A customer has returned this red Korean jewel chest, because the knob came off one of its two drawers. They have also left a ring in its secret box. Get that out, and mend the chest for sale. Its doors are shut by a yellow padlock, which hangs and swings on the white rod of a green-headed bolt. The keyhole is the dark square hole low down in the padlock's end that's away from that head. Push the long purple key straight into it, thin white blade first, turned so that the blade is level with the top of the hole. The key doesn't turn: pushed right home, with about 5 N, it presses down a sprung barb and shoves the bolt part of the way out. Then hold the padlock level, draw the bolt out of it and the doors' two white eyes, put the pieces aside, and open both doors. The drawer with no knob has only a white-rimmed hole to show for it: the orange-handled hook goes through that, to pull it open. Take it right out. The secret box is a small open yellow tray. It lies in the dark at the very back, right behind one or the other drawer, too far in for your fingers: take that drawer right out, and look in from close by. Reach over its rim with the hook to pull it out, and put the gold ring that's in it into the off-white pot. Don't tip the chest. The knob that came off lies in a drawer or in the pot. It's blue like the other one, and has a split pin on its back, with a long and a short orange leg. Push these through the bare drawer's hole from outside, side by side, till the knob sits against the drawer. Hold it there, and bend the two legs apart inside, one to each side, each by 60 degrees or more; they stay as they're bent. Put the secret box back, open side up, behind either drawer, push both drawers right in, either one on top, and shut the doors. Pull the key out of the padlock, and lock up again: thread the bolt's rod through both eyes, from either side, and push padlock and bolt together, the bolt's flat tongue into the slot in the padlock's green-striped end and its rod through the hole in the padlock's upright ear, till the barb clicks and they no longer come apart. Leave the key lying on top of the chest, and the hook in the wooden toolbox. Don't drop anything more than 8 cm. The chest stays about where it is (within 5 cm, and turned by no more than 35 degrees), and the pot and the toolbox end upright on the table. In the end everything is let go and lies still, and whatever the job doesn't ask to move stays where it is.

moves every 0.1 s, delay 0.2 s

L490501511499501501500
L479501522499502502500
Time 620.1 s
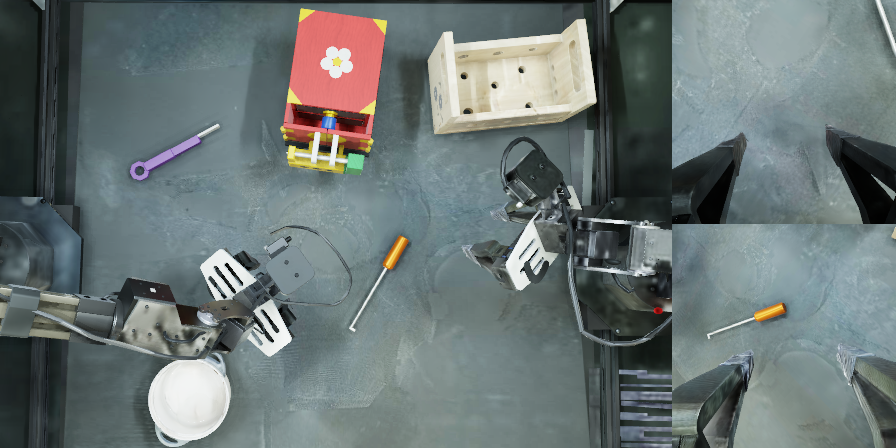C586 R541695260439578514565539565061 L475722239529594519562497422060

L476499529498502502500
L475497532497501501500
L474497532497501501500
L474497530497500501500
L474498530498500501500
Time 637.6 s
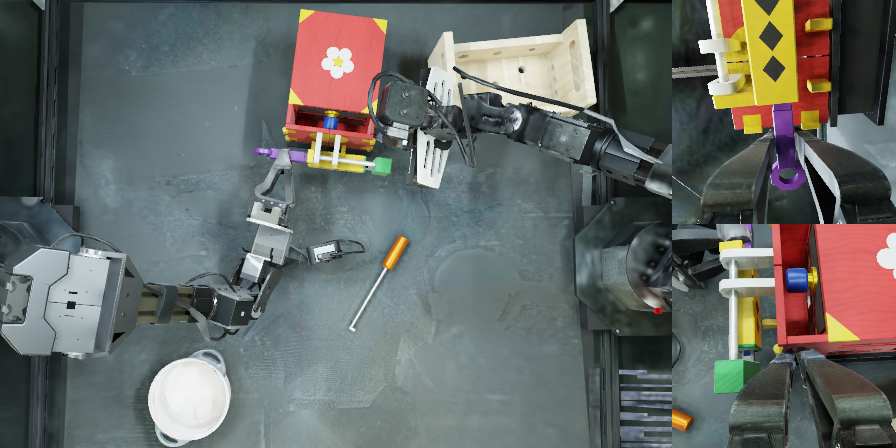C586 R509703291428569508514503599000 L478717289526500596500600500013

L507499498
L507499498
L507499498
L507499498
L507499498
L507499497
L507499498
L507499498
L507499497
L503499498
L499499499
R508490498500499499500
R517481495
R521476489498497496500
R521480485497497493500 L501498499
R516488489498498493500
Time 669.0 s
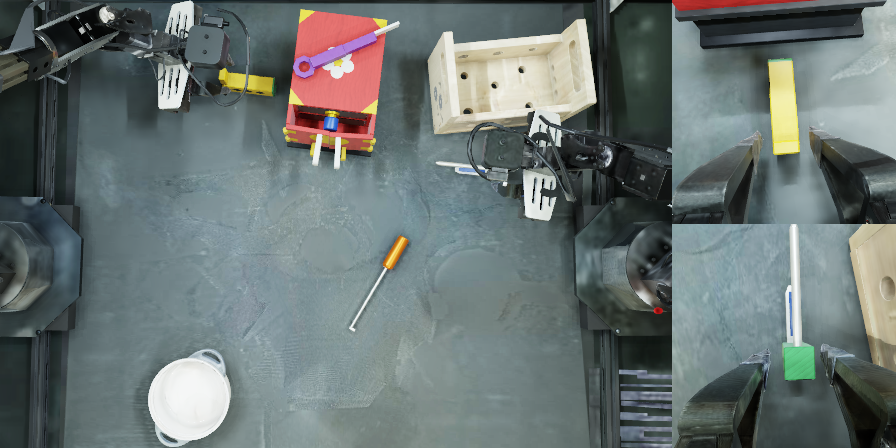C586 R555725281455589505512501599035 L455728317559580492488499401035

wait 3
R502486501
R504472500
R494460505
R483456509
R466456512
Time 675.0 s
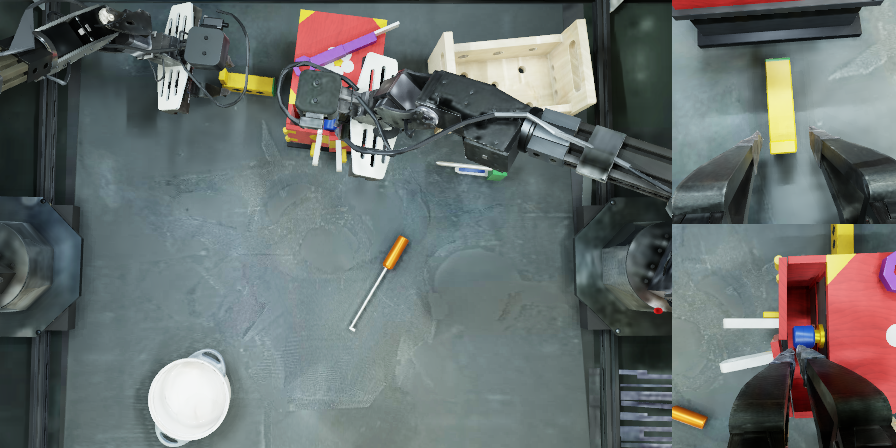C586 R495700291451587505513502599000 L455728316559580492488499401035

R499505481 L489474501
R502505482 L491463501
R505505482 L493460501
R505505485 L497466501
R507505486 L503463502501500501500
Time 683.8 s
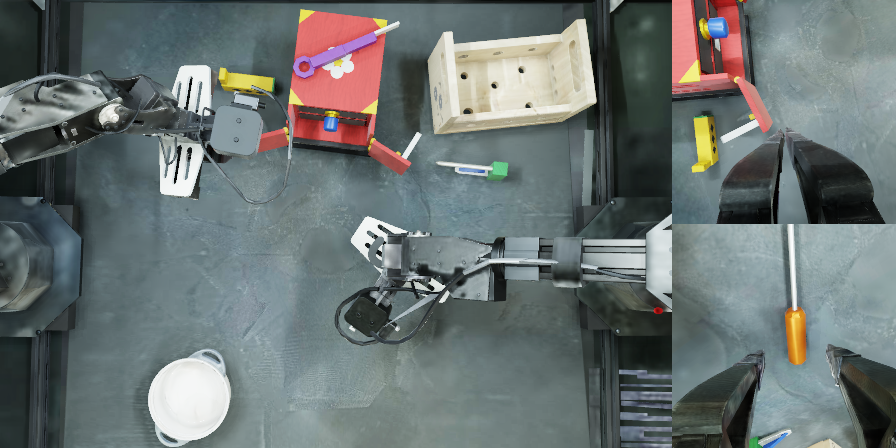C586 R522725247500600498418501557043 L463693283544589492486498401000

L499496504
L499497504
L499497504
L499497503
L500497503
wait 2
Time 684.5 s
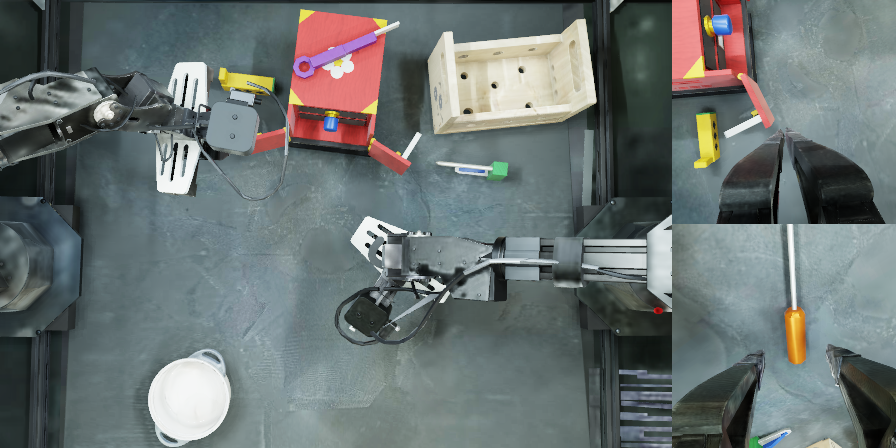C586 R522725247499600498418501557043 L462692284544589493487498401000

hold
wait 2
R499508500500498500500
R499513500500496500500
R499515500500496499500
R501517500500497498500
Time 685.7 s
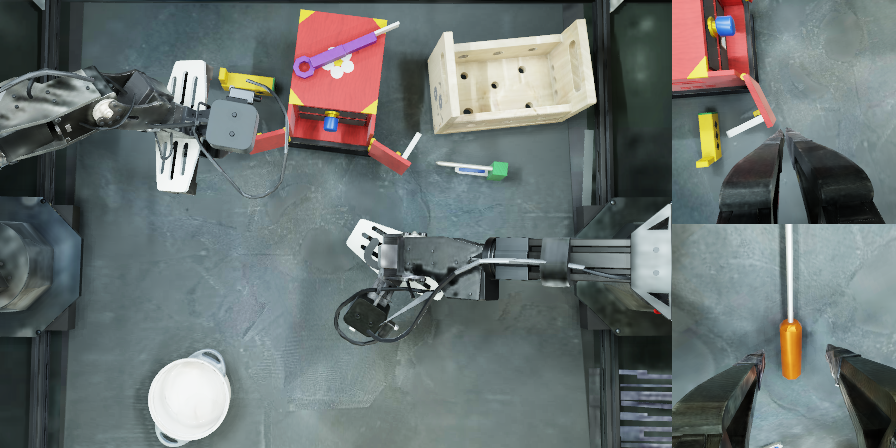C586 R521729248498600498416500554043 L462692284544589493487498401000

R503514500
R503512500
R503508500
R504507500
R504506500
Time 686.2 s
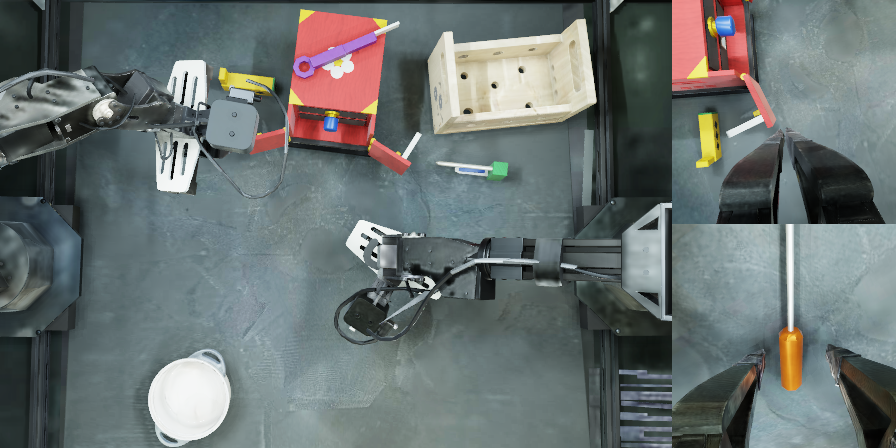C586 R521732248498600498415499553043 L462692284544589493487498401000

R504506500
R503506500
R503505500
R502503500
hold
hold
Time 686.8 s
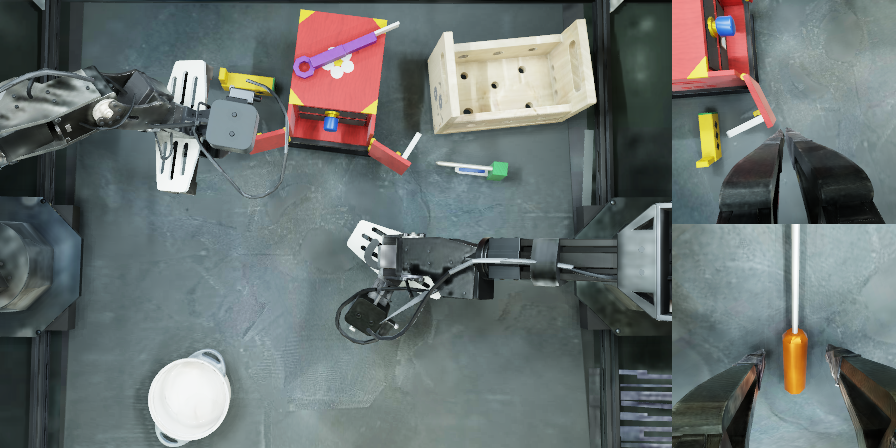C586 R521733248499600498415500553043 L462692284544589493487498401000

hold
R500500500500500500460
R500500500500500500460
R499500500500500500470
R500500500500500500485
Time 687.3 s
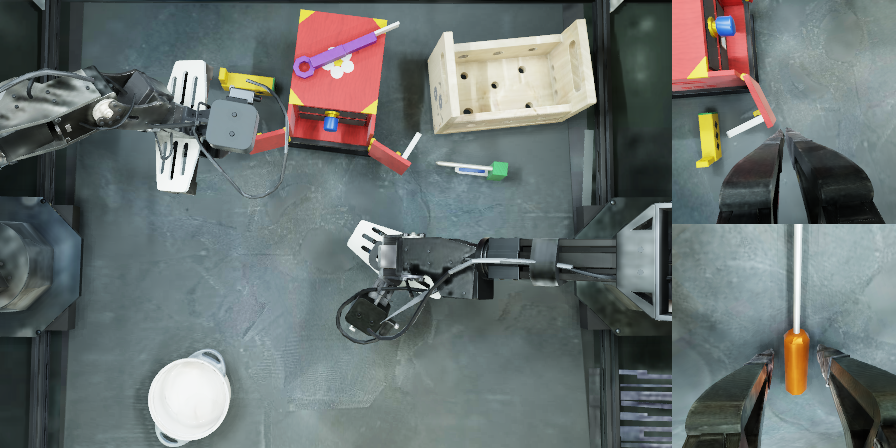C586 R522734248499600498415500553023 L462692284544589493487498401000

R500500500500500500485
R500500500500500500485
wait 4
R498487500500498500490
R496473500500497500490
R487470502500492501490
R477473503500487503490
R471483504500482503490
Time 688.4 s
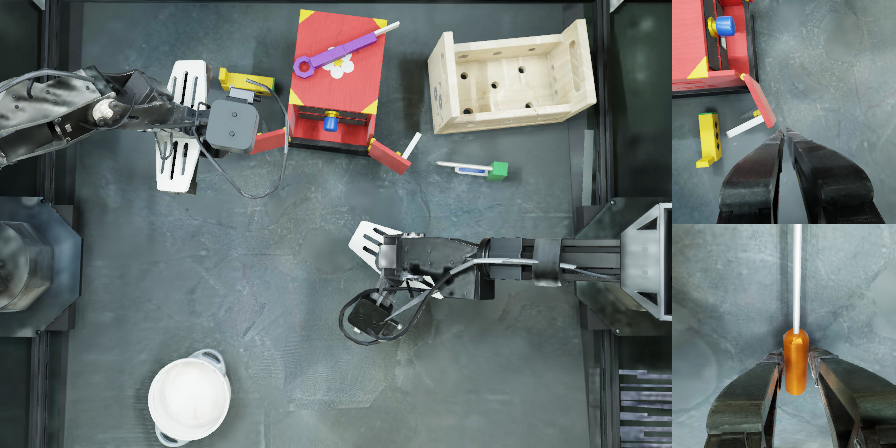C586 R522731248502600498413503550016 L462692284545589493487498401000

R468490505500480502490
R467496506500479501490
R467497507500480501490
R468497508500480502490
R467496509500480502490
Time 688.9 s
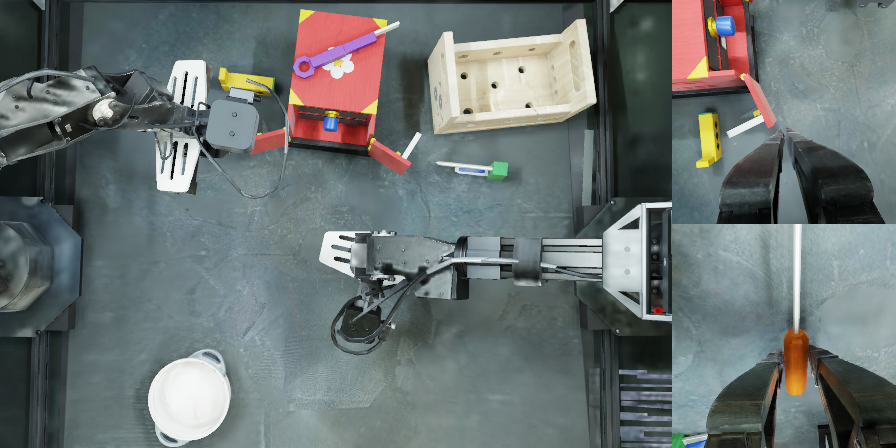C586 R513727249502600498402502521016 L462692284545589493487498401000

R467496510500480502490
R467495510500480502490
R468495510500480502490
R468495510500480502490
R468495509500480502490
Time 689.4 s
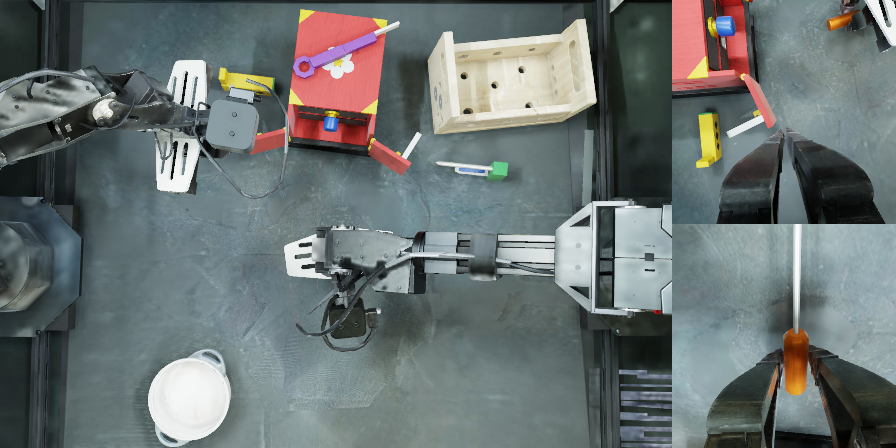C586 R501728252502600499402502483016 L462692284545589493487498401000

R468495509500480501490
R468494510500480501490
R467494510499480502490
R467493511499480502490
R468493510500480502490
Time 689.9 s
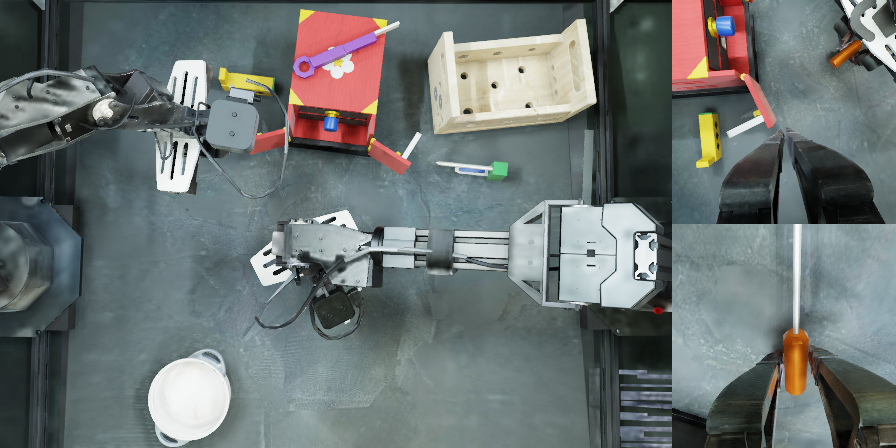C586 R491729255503600499412502453016 L462692284545589493487498401000

R469493510500481502490
R471493509500482503490
R479492508500488503490
R484495509500493502490
R486497508500495502490
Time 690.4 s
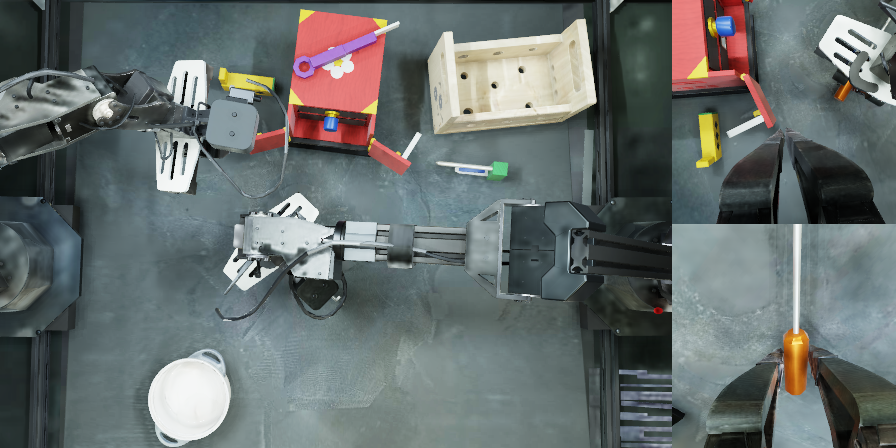C586 R480730259503600499431502427016 L462692284545589493487498401000

R487498507500495502490
R489495507500496503490
R492495506500498503490
R494495506
R494497507
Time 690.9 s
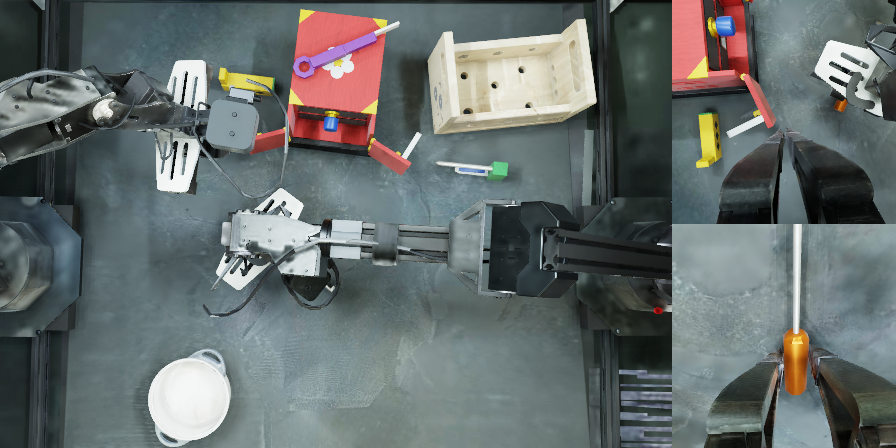C586 R476733260504600499439502421016 L462692284545589493487498401000

R494499507
R496500506
R497499506
R498499505
R498499505
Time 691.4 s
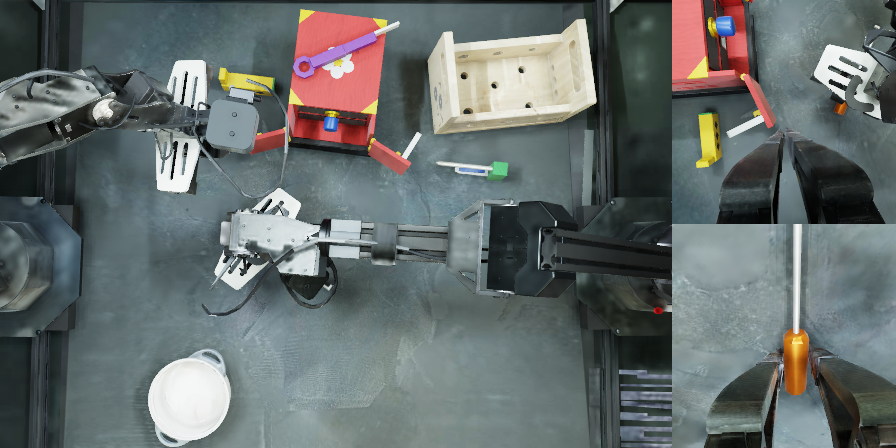C586 R475734260502600500439501420016 L462692284545589493487498401000

R498499506
R498499506
R498499506
R498499506
R498499506
R498499506
R498499506
R498499506500501500518
R498499506500501500518
R498499506500501501515
R500499506
R500499506
R501499506
R501499506
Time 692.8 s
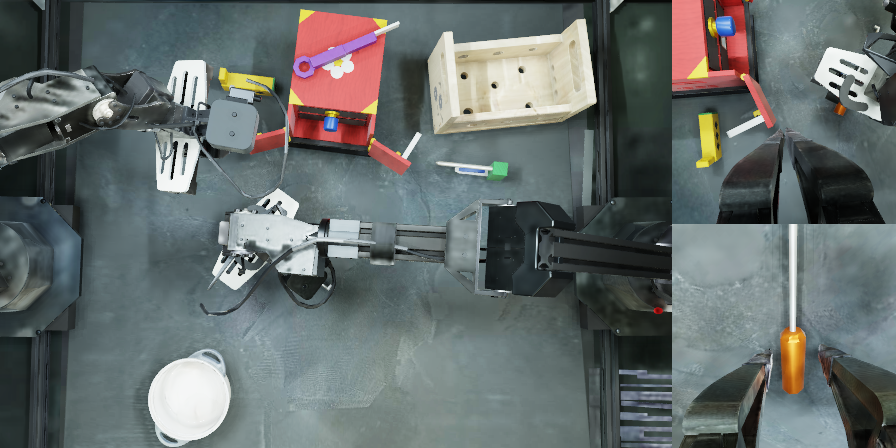C586 R474734260501600499439500420032 L462692284545589493487498401000

R501499506
R501499506
R501499506
R501499506
R501498506
R501498506
R501498506
R501499506
R501498506
R501498506
R501485506
R502472507501503500500
R505466507502508502500
R503459507503512505500
R505461506505517507500
R508469506505520507500
R508475504505518507500 L489492495
R506477503504516507500 L477484489500502500500
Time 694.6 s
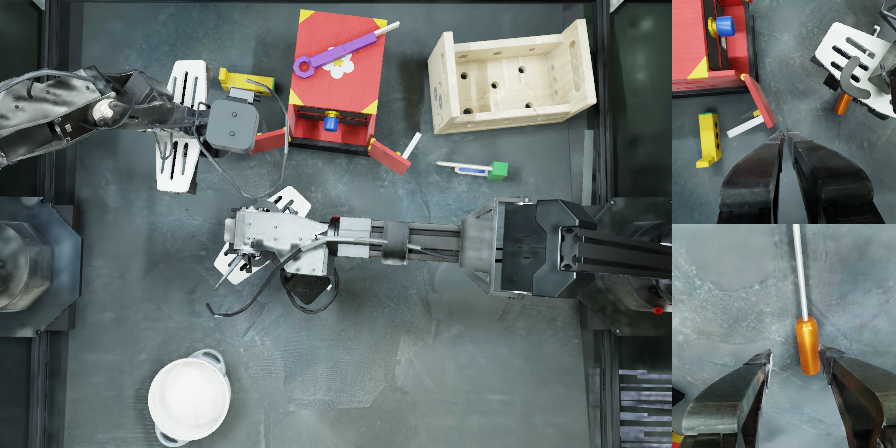C586 R478727261502600502427503432033 L462692284545589493487498401000

R505478501504514507500 L468478485500503500500
R503481498503509506500 L474485489
R503480498503509506500 L473487488500503500500
R504481499503511506500 L470486485500503500500
R505480499503512507500 L465482482500504500500
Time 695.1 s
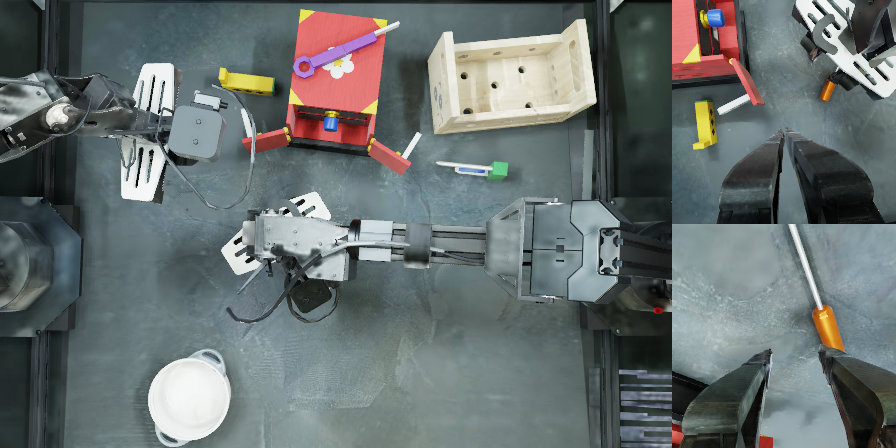C586 R481725262497600508413502450033 L454685281545589492485498401000

R503481499502508506500 L474489487
R503481498502509506500 L474491486499504500500
R504481499502511507500 L471491482498505500500
R505480499503513508500 L466488479498505499500
R503481498502508506500 L475493484498504500500
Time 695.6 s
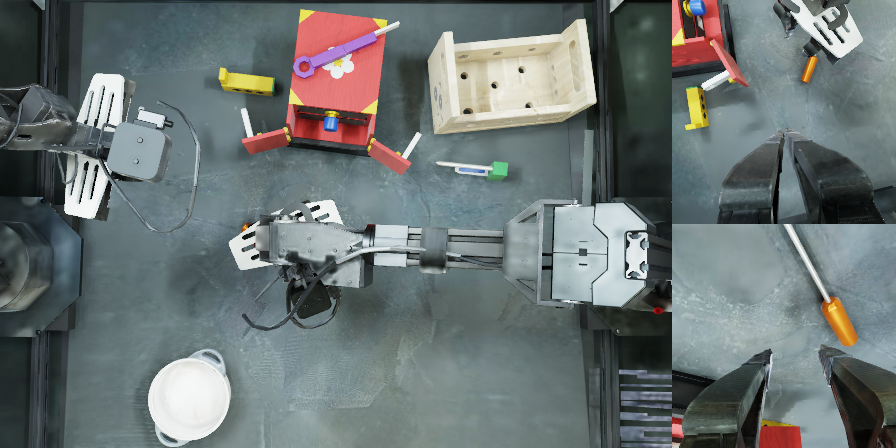C586 R484723262494599512406499465033 L443677275546588490480499402000

R504482498502509507500 L476498481499506500500
R506482499502513508500 L473502475498509499500
R506481499503513508500 L473502474498509499500
R507480499503514509500 L483516475497511499540
R508480500502516510500 L493529473497513499540
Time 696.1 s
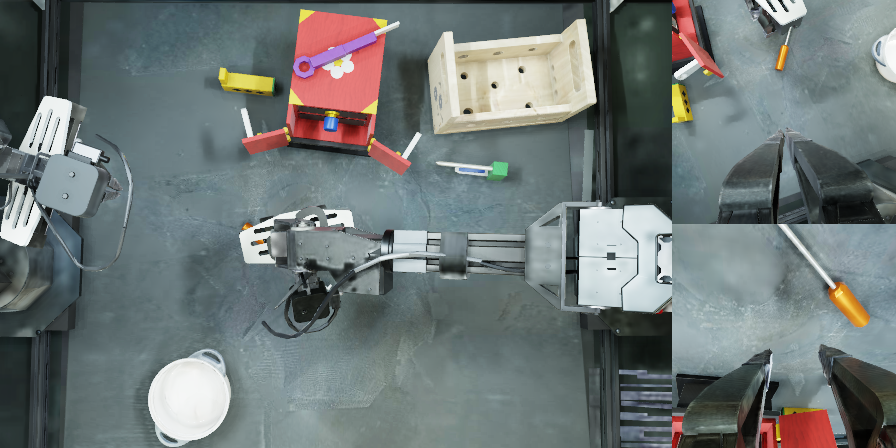C586 R487721262490598517401492486033 L429673266548587485469500405000

R505482499502512509500 L498528480497510499534
R505482499501510508500 L507530485497509499514
R506483499501511508500 L514536489497508500500
R507482499501513509500 L519541489497508500500
R503484498501508507500 L513530491498506501500
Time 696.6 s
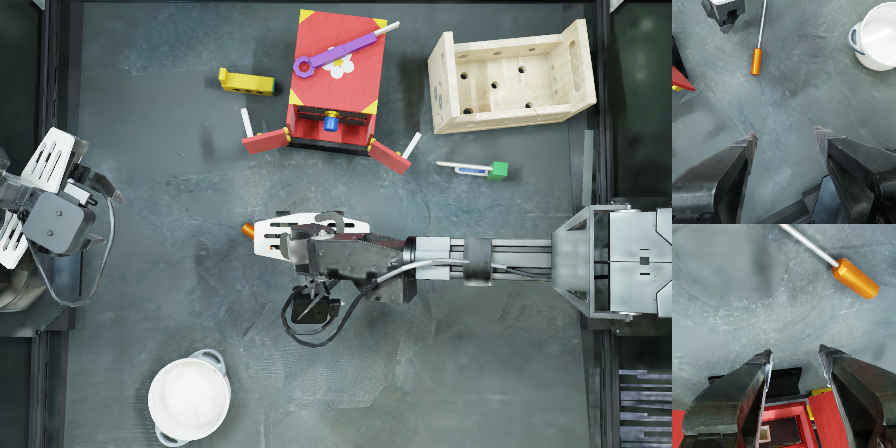C586 R490719262486597522401485504033 L429681260548585478457501410043

R503485498501507507500 L514530494498505501500
R505485499501510508500 L518534495498505501500
R506483499501512510500 L522540495497505501500
R504485499501508508500 L515530495498504501500
R504485499501508508500 L515529496498503501500
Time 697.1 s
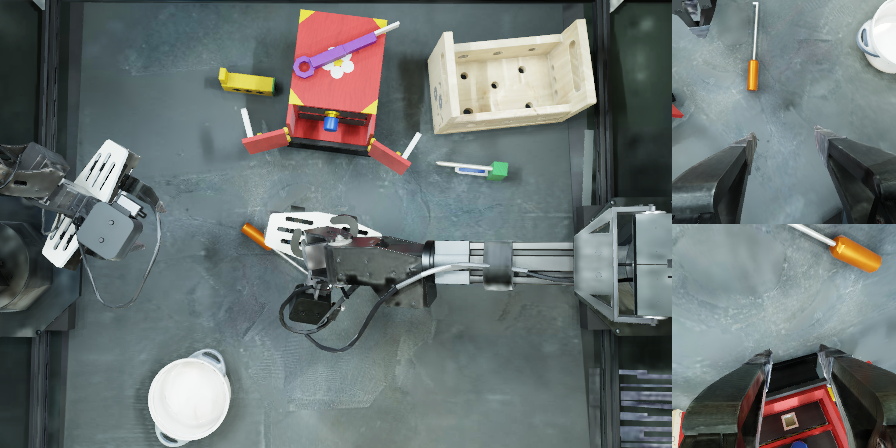C586 R493718262482595526405477520033 L438694259548584473450501413044

R505485499500510509500 L518533497498504501500
R506484499500511510500 L522538497498504501500
R503485498500507508500 L514529496498503502500
R504486499500508508500 L515528497499502502500
R505486499500510509500 L519531498499503501500
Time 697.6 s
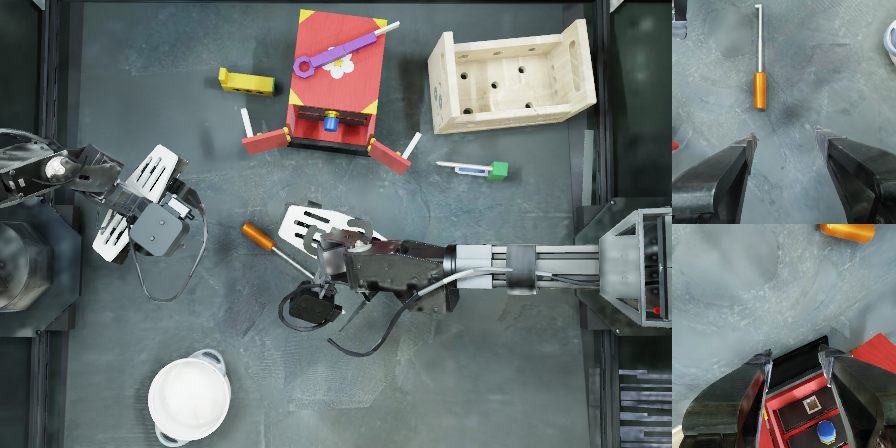C586 R495716262478593529412468534033 L447705260547583470446500416044

R506485500500511510500 L525534499499504500500
R504486498500507508500 L519524499
R504486498500508508500 L519523499
R505486499499509509500 L522526500499502500500
R506485499499511511500 L526531501499503500500
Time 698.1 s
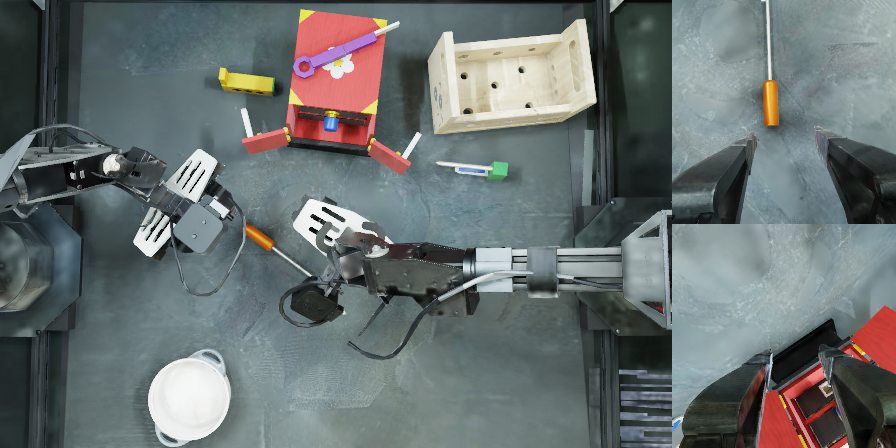C586 R497714262474591532421461547033 L455717261546583468443500418044

R504487499499507509500 L519523499
R506486499499509510500 L509512497
R510485500498514513500 L502504496
R512484500497517516505 L500501495
R513483500497516516505 L499501495
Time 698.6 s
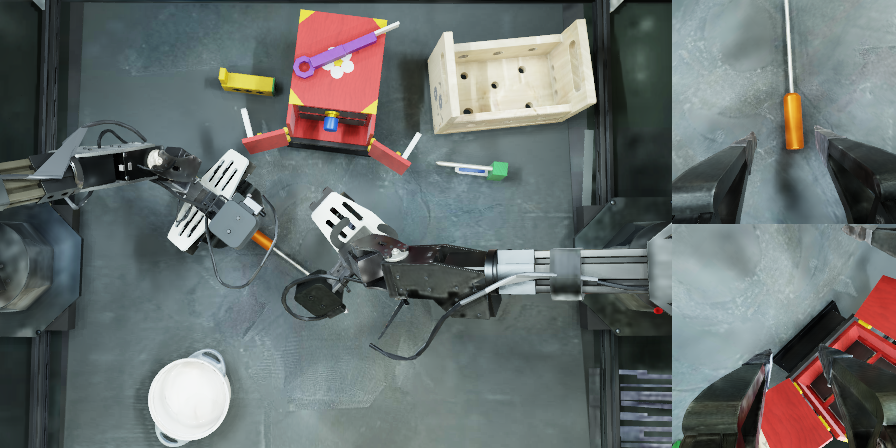C586 R500711263469588535435453560033 L463726262546582467442499418044

R513483501496516516505 L499501495
R513484500496515517500 L499501496
R513484500495515517500 L498501496
R513485500495515517500 L498501497
R513485501494515517500 L499500498
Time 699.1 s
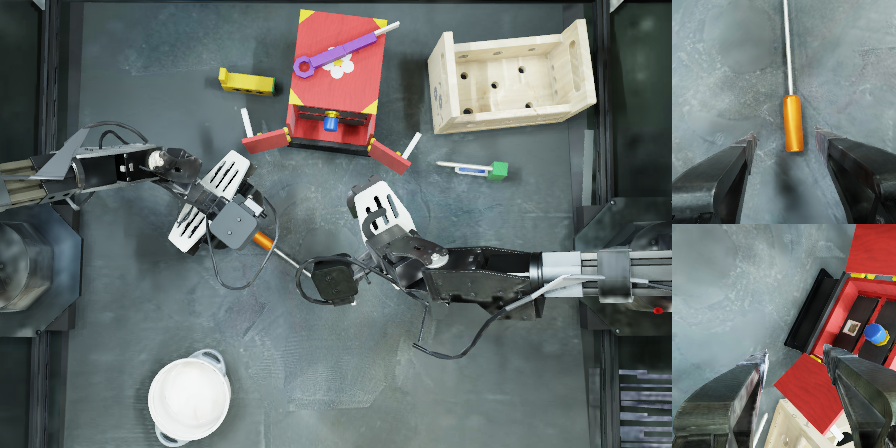C586 R505707264461583540465447577039 L463726262546582466442499419044

R513485500494514517500 L499500499
R514485501493513517500 L499501499
R514485501492513517500 L499500499
R514486501492513517500
R515487502492513517500
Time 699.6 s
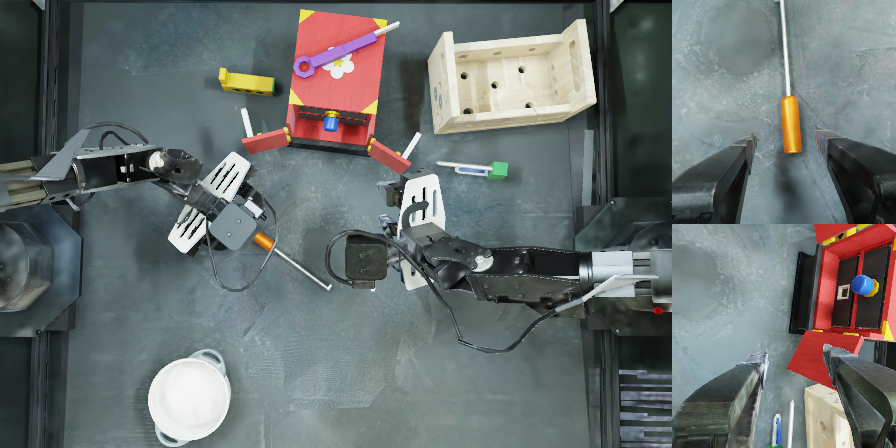C586 R511700265451576542501452588039 L463726261545582466441499419044

R515487503491513516500
R515487503490513516500
R516488504489513516500
R516488505488513516500
R515490505489511514500
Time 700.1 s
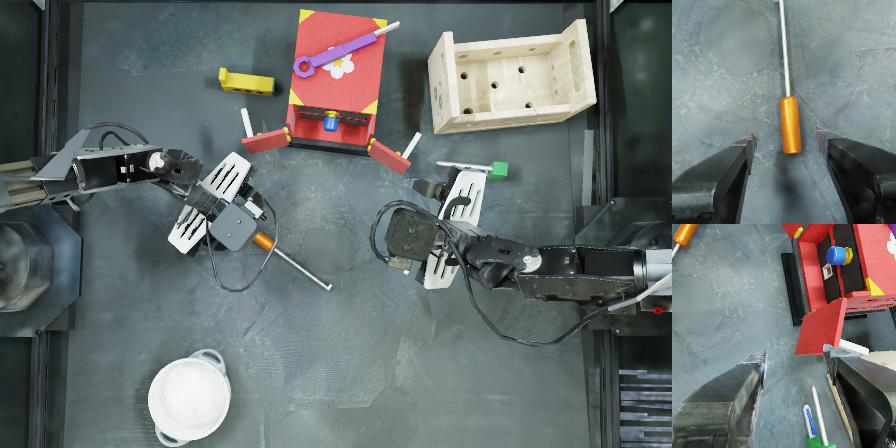C586 R517695266443570542527468591039 L463726261545582466441499419044

R512491505490509513500
R510493504492508510500
R506495503495505506500
R505496503496504505500
R506497503495504506500
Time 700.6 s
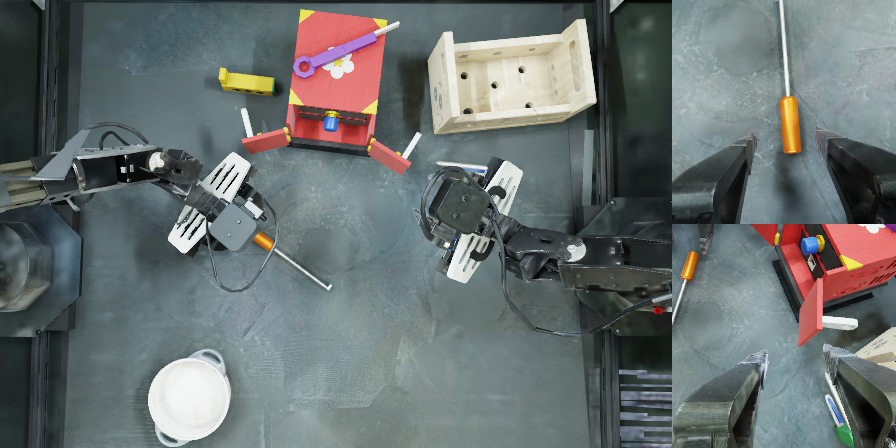C586 R522690269436566541545488589039 L463726261545582466441499420044

R507496504494505506500
R506496503494505506500
R506496503494505506500
R504498502496504504500
R502499502498502502500
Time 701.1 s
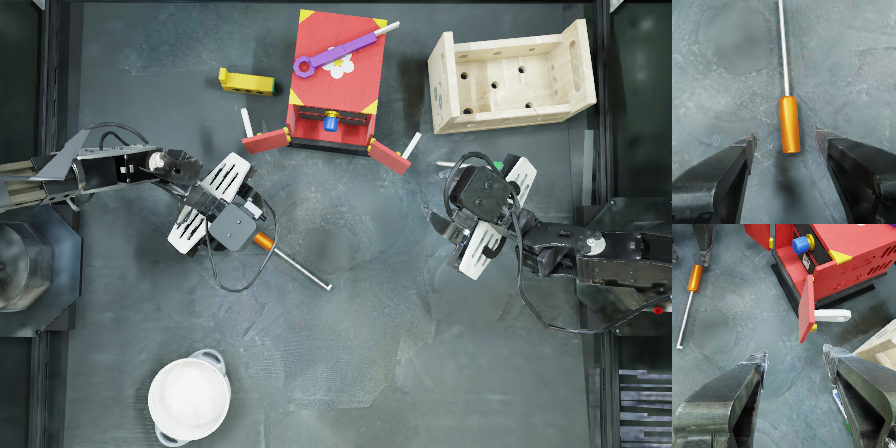C586 R525688270433563539550499586039 L463726261545582466441499419044

hold
hold
hold
hold
hold
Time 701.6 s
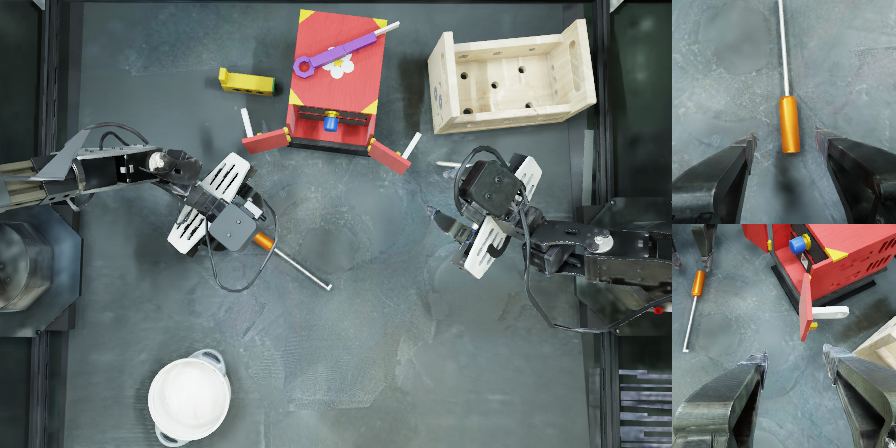C586 R526687270433563539552503585039 L463726261545582466441499419044

hold
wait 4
L499507499
L499513498
L499515498
L498516497
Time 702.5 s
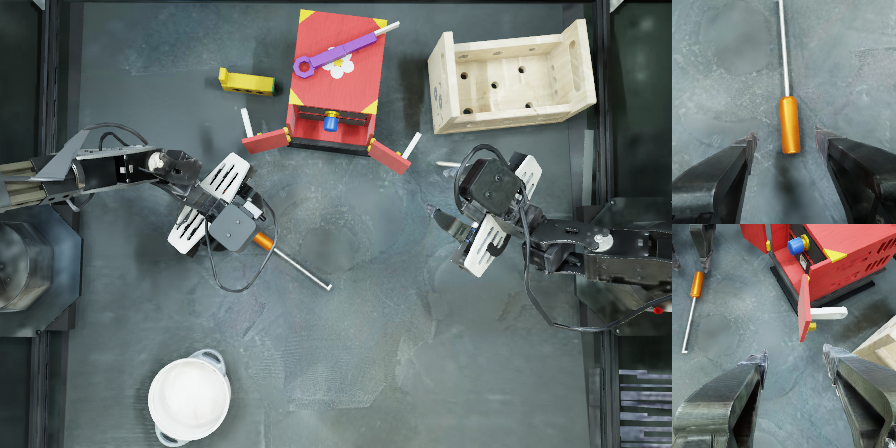C586 R526687270433563539552503585039 L463727261546582466441500419044

L498515498
L498514498
L498512499
L498511499
L498512499
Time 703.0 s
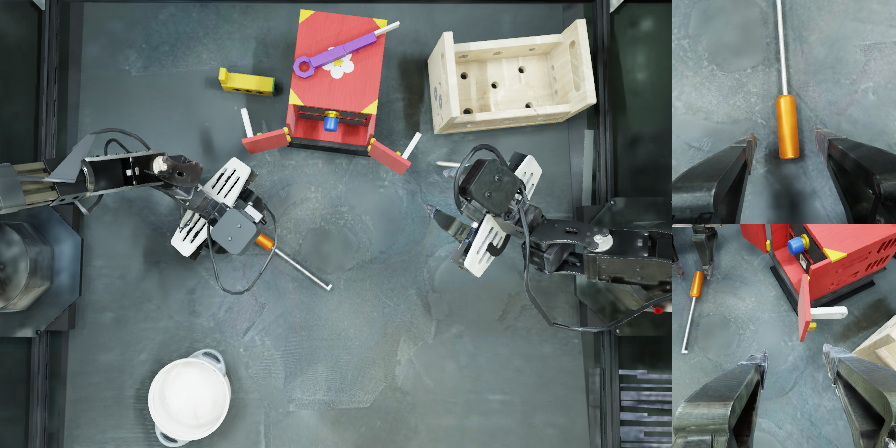C586 R526687270433563539552503585039 L463731260546582466441500419044

L499512500
L498510499
L498507500
L498505499
L498505499
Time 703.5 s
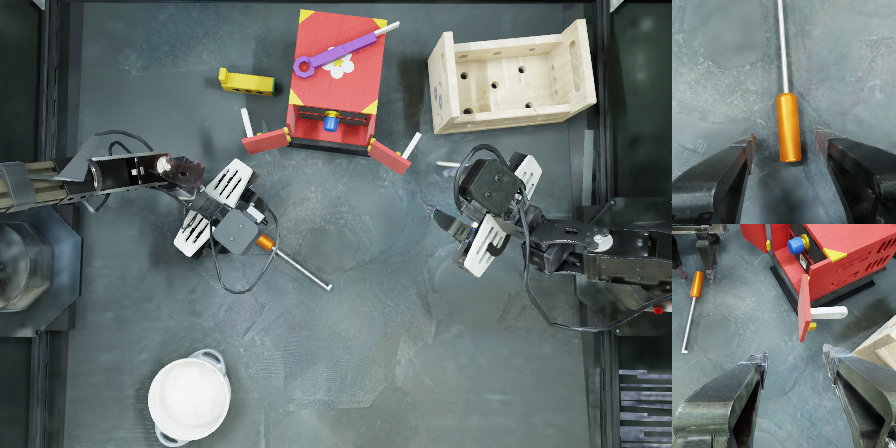C586 R526687270433563539552503585039 L464733260546582466441500419044

L498505499
L498505499
L498504500
L499502500
hold
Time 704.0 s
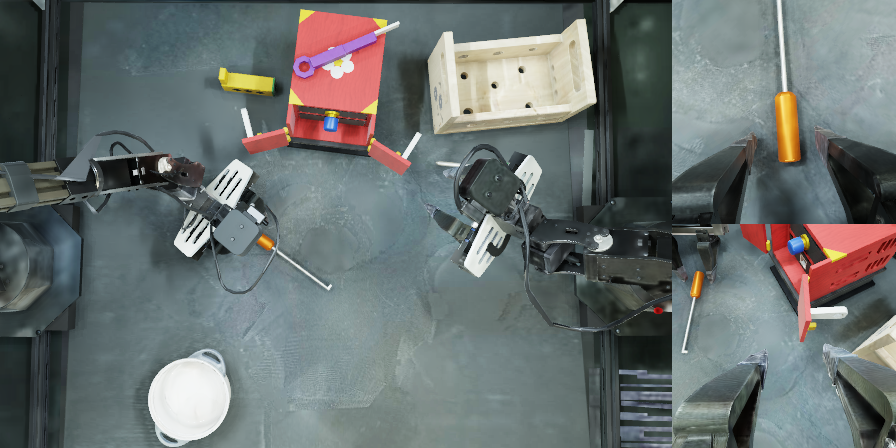C586 R526687270433563539552503585039 L463734260546582466441499419044

hold
L500500500500501500460
L500500500500500500460
L500500501500500500470
L499501501500500500484
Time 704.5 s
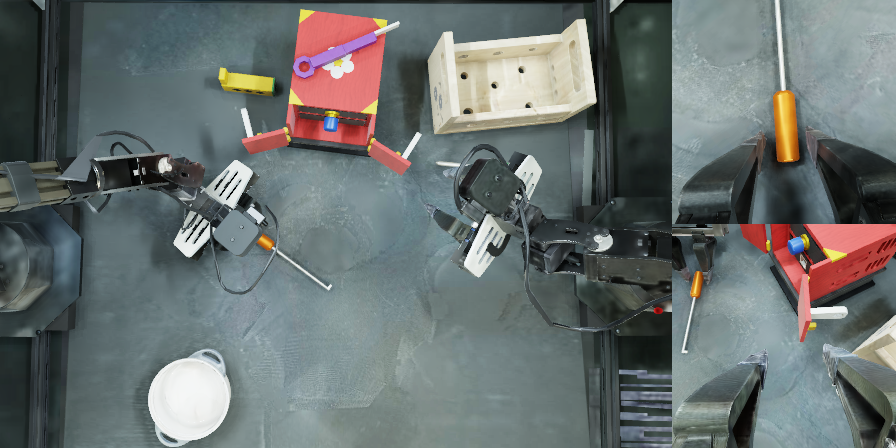C586 R526687270433563539552503585039 L463735260545582466441499420017

L500500500500500500484
L500500500500500500484
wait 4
L501486500500498501490
L501472500499497501490
L504470499499492500490
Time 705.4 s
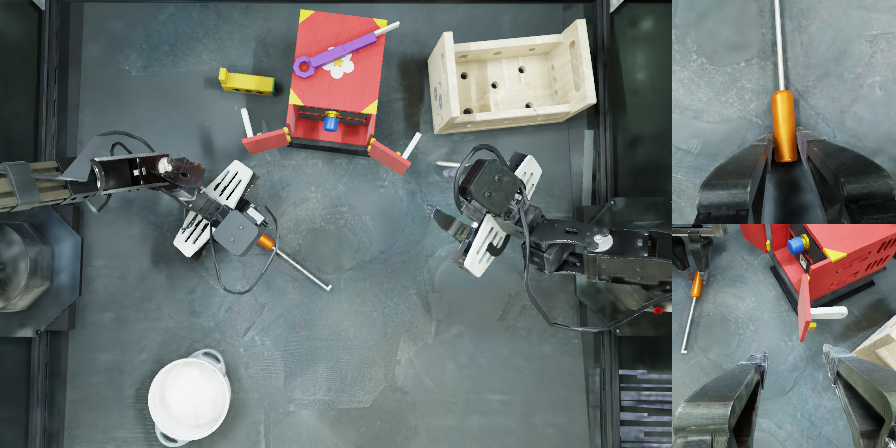C586 R526687270433563539552503585039 L463735260545582466441499419017

L509474499500489499490
L511484498499484500490
L511489498498481500490
L511492498498480500490
L511492499497479500490
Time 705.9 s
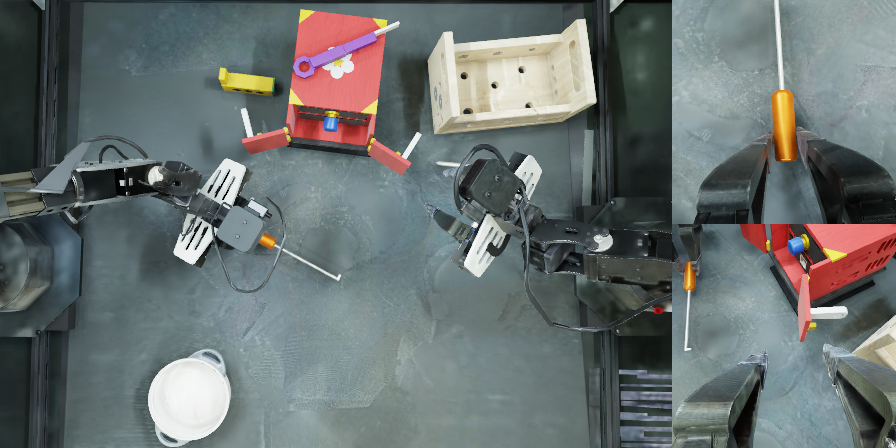C586 R526687270433563539552503585039 L464727259548583471456494410017

L510493498497479500490
L510493498497479499490
L511492499497479498490
L511492499496479498490
L510492499495479498490
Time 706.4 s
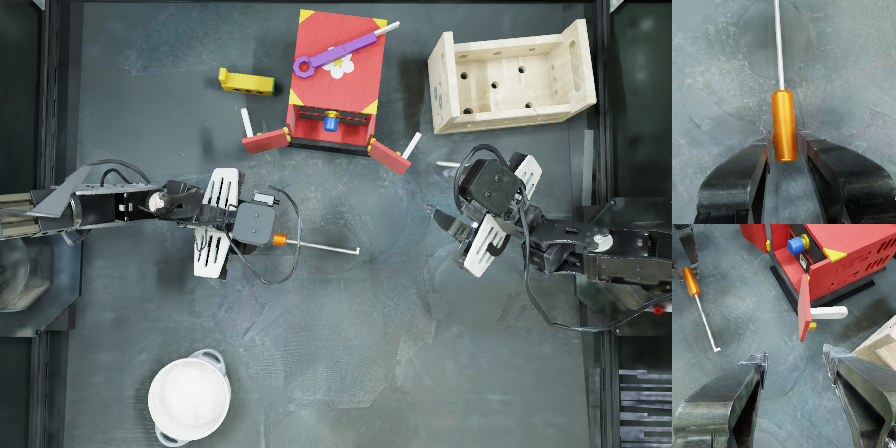C586 R526687270433563539552503585039 L469726257553583482487487402017

L510492498495479497490
L511492498496480496490
L511492498496480496490
L514491498500480495490
L518490497505480493490
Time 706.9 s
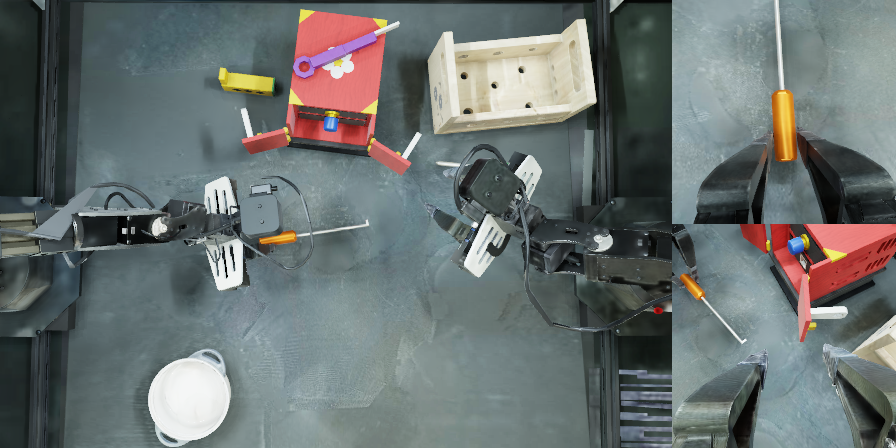C586 R526687270433563539552503585039 L473724255559581493519479404017

L518490497503480493490
L517491497499481492490
L516492499496481492490
L515491500495481492490
L516491498495481491490
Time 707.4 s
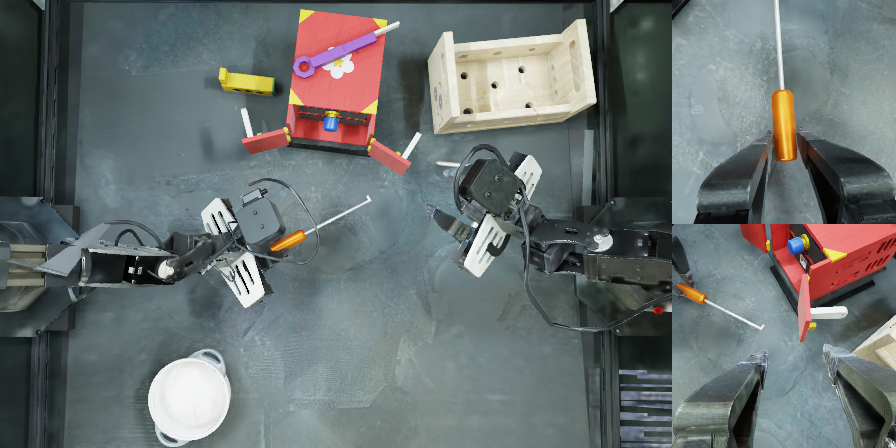C586 R526687270433563539552503585039 L479723253563577511547474416017

L515491498494481491490
L515491498495482491490
L514491499495482491490
L514491498495483491490
L514491498495483490490
